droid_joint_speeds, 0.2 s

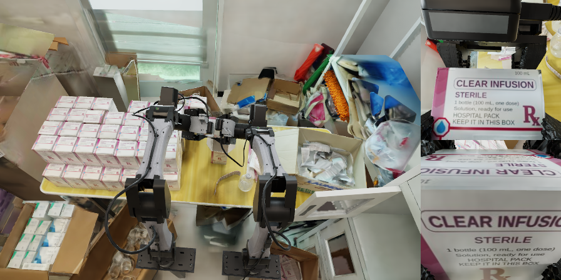R joints 3 105 84 -26 -64 -79, 434 20 228, 25 91 -32, 84 -4 54, 65. L joints 1 102 101 -60 49 95, 414 40 263, 33 -74 -58, -85 4 -53, 65. Camera -107 10 970, 55 2 -84, 7 -100 2

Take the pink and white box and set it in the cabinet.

[0.00, 0.00, 0.00, 0.00, 0.00, 0.00, 0.33, 0.00, 0.00, 0.00, 0.00, 0.00, 0.00, 0.02]
